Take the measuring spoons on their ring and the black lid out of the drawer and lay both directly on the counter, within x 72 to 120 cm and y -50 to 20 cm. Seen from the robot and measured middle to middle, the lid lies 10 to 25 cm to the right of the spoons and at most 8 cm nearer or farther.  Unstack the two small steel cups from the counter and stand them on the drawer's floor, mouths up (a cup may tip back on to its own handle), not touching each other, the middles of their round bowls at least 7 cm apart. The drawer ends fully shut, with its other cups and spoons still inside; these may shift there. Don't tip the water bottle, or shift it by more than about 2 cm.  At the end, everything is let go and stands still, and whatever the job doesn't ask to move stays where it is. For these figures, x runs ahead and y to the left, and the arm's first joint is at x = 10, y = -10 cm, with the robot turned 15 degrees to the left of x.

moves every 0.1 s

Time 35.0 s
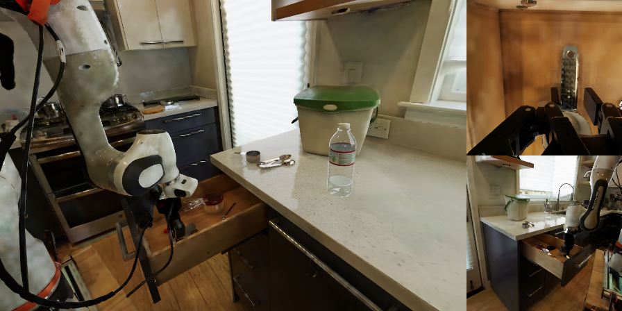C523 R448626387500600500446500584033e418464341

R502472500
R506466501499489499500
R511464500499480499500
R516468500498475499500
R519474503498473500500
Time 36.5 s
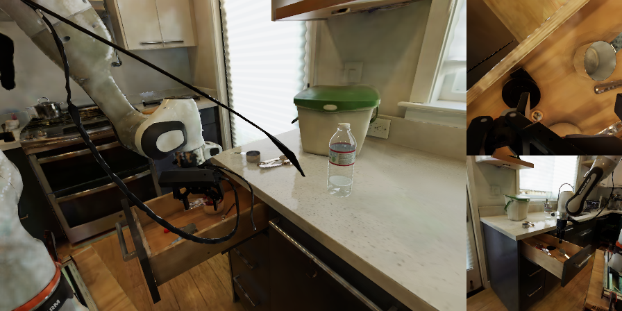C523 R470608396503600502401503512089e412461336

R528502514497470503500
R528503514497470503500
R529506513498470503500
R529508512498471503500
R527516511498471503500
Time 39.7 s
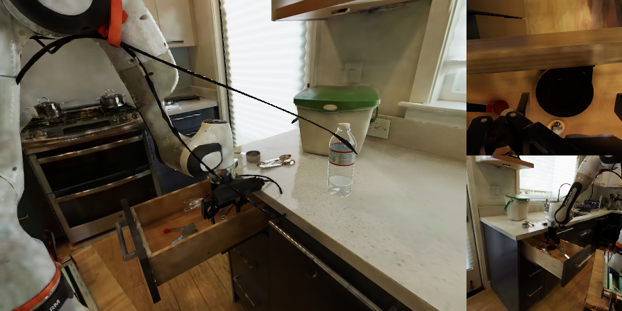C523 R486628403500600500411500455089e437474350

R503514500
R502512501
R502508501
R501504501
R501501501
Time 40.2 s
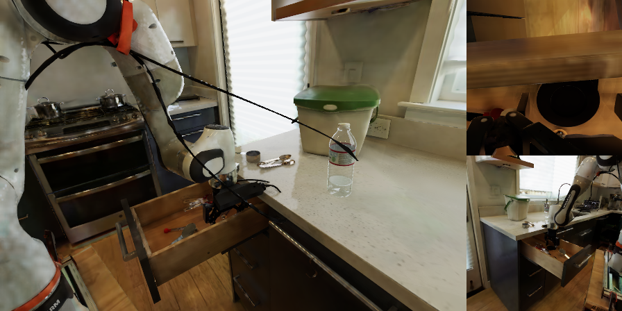C523 R487631403499600501411500455089e440476351

hold
hold
hold
R500500500499500500460
R500501500499501500460
R500501500500501500460
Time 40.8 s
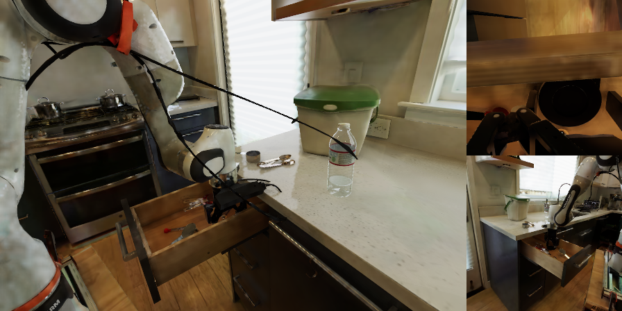C523 R487631404500600500411500454070e440476351

R499501500500501500460
R499500500500501500460
R499501500500501500460
R499501500500501500460
R499501500500501500460
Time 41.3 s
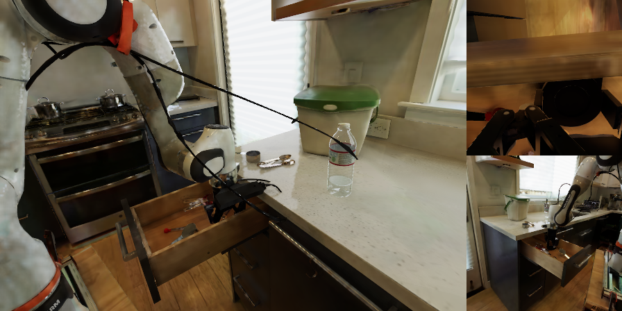C523 R487631404500600500411500455063e440476351

hold
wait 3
R498489499
R497478498
R496458497
R494439496
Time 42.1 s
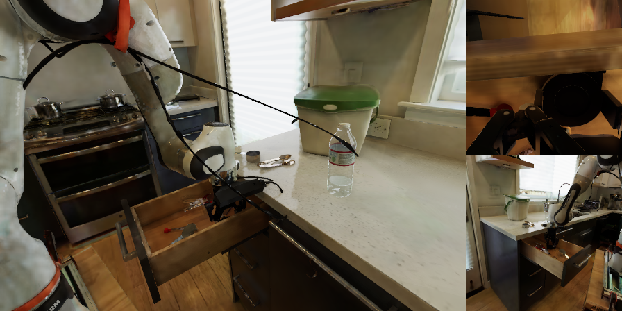C523 R488628405501600501410501456063e437474350

R491421493
R488410489
R488430487
R487454486
R488478487
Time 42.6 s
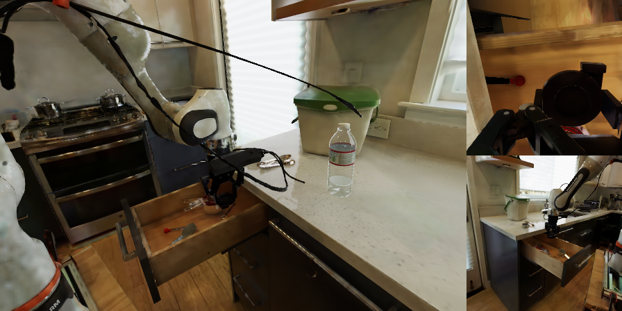C523 R487605405503600501410503457063e423465341

R489492489499498503490
R491496491499498503490
R493495493500498503490
R495494496
R497494497
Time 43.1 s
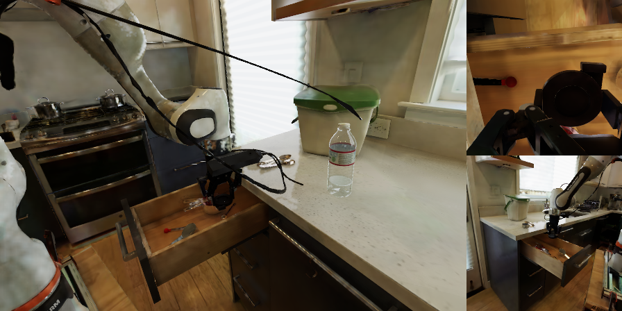C523 R485605403500600500410500455063e421464340

R498494498
R498496499
hold
hold
hold
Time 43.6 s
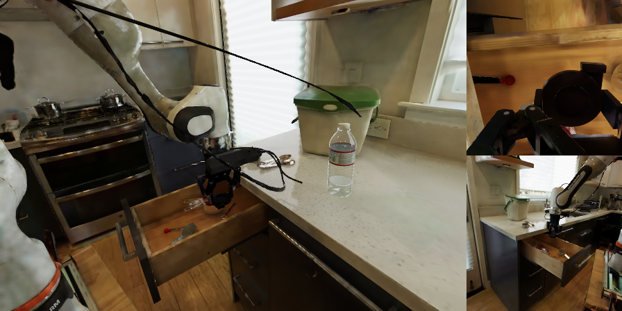C523 R485603402500600500411500455063e420463339

R501502501
R501501501
R502501501
R502501501
R502501501
R502501501
R502501501
R504493501500506500490
R507484501500511500490
R515473502500518500490
R522465502499524500490
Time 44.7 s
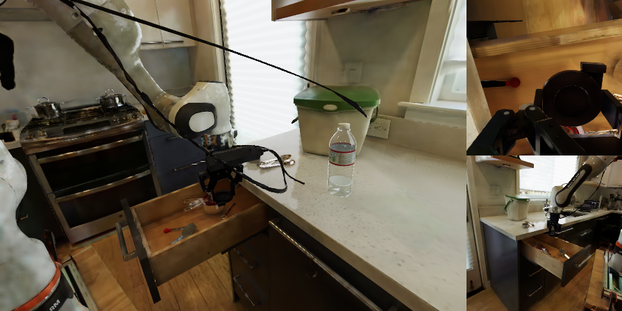C523 R487600403500600501407500465063e419463338

R529462502499527500490
R534464503499529500490
R537470503500529500490
R540475504499530500490
R542480505499530500490
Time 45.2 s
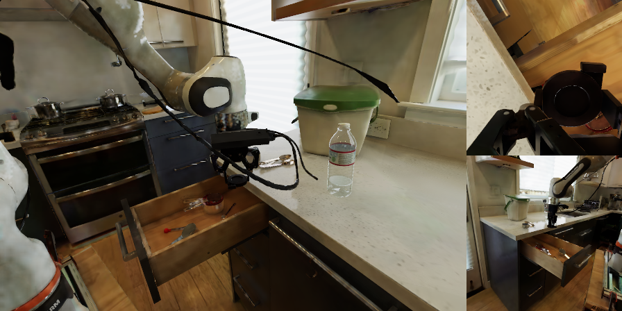C523 R499587403500600501400501499063e419463337

R544484507499530501490
R547488507498529501490
R549491507498529501490
R551494507498529501490
R552496507497530501490
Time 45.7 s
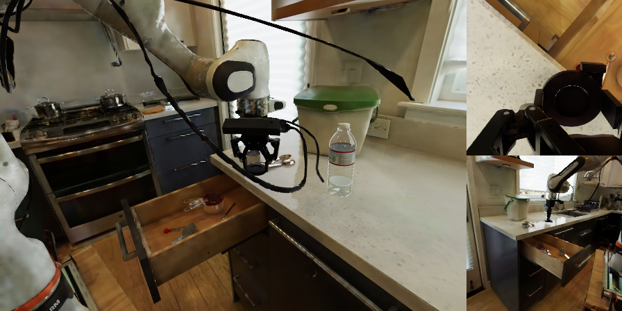C523 R515580405500600503406499535063e427465339

R553498506497530500490
R554500506496529500490
R555503506496529500490
R555506507496529500490
R552514507496529500490
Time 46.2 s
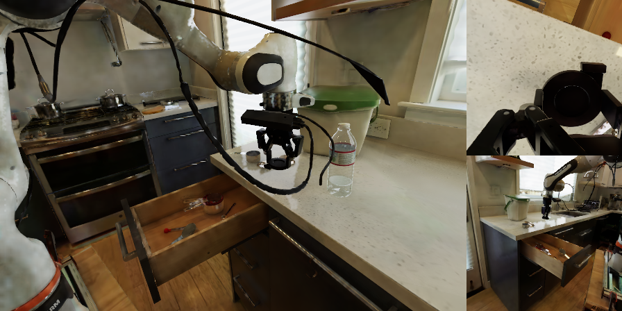C523 R532579407500600503425498566063e437471343

R547520507496527500490
R536521505496521500490
R525524505496515500490
R516524504496510500490
R511522503496508499490
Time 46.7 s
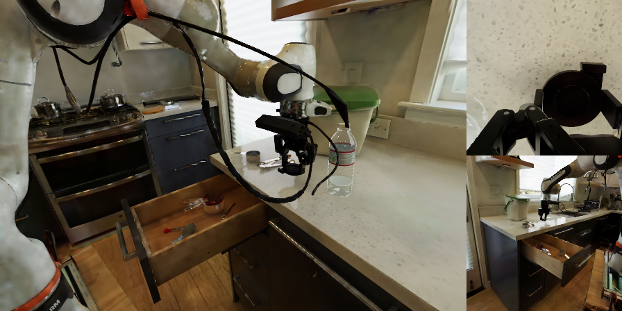C523 R541585408499600503441497581063e446478347

R509520502496506499490
R509517501497505498490
R509516501497505498490
R509515501497505497490
R510515502497504497490
